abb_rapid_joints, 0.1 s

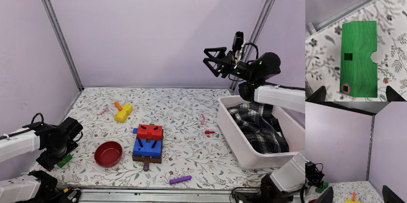R joints 10 91 64 64 -61 29, 355 -186 430, 22 93 30, 96 -26 10, 72. L joints -22 56 28 -58 -29 -82, 155 426 62, 26 43 -87, 87 -50 1, 86. Camera -172 9 649, 77 2 -64, 2 -100 -1
T_ROB_R: MoveAbsJ [9.6,90.7,63.5,64.4,-61.2,28.8], vmax, fine, tool0;
T_ROB_R: g_MoveTo 72.4;
T_ROB_L: MoveAbsJ [-21.9,55.9,28.2,-58.3,-29.1,-82.0], vmax, fine, tool0;
T_ROB_L: g_MoveTo 86.3;

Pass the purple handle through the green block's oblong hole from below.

T_ROB_R: g_MoveTo 73.1;
T_ROB_L: MoveAbsJ [-16.6,56.9,24.5,-49.7,-28.7,-75.1], vmax, fine, tool0;
T_ROB_L: g_MoveTo 86.4;
